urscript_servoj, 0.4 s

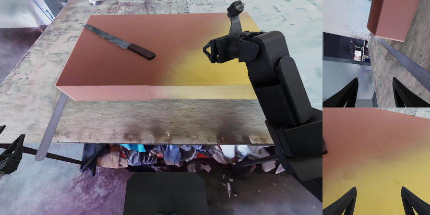R joints -28 24 22 -109 -31 -7 66, 628 -156 218, 78 33 -53, 40 -92 2, 63. L joints -51 -34 34 112 -30 1 17, 346 459 144, 99 -7 -15, -16 -25 -96, 49. Torso joints 0. Base. Camera 221 24 503, 50 1 -86, 0 -100 -1
servoj([-0.4904, 0.4208, 0.3796, -1.8942, -0.5473, -0.1169, 1.1464]) # right
rq_move(94) # right
servoj([-0.8970, -0.5923, 0.5895, 1.9570, -0.5266, 0.0128, 0.2985]) # left
rq_move(130) # left
set_torso([0.000])
set_base([0.000, 0.000, 0.0000])

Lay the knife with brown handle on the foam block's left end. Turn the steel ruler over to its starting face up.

servoj([-0.4266, 0.4603, 0.3050, -1.9362, -0.5473, -0.1204, 1.1316]) # right
rq_move(91) # right
servoj([-0.9395, -0.4999, 0.5898, 1.8582, -0.6413, 0.1993, 0.4696]) # left
rq_move(128) # left
set_base([0.000, 0.000, -0.0005])
